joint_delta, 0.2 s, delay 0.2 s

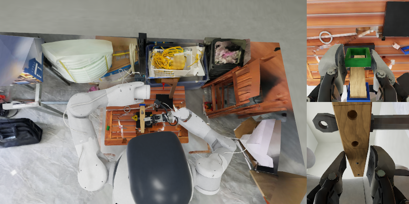R joints -58 -49 22 -92 46 -13 51, 294 60 229, -16 99 0, 0 0 -100, 31. L joints -13 -69 30 -93 -60 54 -22, 472 85 235, 30 2 -95, 5 -100 -1, 36. Camera 73 3 1325, 30 1 -95, 4 -100 0

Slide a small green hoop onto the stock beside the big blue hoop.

R500500500500500500500482 L468487540489445477534482
